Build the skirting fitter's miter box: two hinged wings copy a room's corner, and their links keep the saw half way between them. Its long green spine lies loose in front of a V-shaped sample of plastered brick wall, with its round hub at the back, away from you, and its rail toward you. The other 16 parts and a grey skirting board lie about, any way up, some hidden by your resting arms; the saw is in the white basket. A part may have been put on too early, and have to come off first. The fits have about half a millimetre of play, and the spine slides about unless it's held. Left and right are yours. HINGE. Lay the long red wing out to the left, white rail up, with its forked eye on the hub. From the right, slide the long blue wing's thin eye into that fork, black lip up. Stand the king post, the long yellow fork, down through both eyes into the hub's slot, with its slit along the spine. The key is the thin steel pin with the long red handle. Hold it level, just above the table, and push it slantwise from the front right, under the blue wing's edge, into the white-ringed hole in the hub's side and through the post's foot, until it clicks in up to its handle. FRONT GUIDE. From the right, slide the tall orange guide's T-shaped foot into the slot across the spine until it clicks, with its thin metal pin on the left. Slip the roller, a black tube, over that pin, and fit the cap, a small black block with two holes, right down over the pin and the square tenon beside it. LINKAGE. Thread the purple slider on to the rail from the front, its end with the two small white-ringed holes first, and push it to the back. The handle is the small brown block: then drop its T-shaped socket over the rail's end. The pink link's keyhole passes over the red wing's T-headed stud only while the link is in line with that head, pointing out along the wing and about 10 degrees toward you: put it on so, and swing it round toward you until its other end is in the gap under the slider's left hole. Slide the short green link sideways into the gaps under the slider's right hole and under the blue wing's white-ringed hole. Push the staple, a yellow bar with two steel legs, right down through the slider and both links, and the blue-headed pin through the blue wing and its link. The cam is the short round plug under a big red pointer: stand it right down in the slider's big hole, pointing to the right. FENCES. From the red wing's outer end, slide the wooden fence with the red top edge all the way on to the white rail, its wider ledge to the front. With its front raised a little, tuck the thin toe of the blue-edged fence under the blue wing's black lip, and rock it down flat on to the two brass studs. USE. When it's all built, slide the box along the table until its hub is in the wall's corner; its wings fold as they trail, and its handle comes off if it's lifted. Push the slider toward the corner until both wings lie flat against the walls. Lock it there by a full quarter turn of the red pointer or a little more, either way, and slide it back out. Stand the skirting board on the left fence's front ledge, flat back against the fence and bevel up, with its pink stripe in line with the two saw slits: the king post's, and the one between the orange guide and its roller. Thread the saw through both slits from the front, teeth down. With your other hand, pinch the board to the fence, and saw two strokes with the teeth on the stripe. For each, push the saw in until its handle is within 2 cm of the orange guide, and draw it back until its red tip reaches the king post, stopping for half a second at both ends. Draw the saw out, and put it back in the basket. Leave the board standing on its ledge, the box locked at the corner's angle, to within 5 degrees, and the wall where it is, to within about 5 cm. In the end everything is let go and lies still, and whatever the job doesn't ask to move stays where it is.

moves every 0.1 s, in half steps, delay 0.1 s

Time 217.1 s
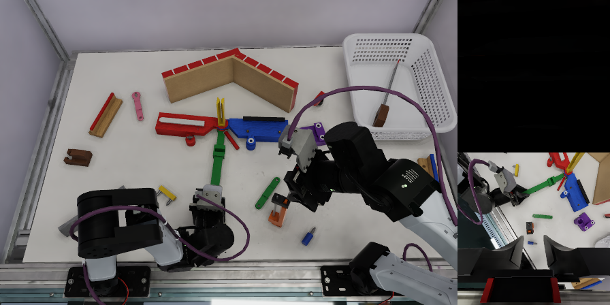C560 R527681335435567535548500588046 L483726352509518598400498509024

R485580496505492506500
R485576496505492506500
R486568495504494508500
R488556493505494506500
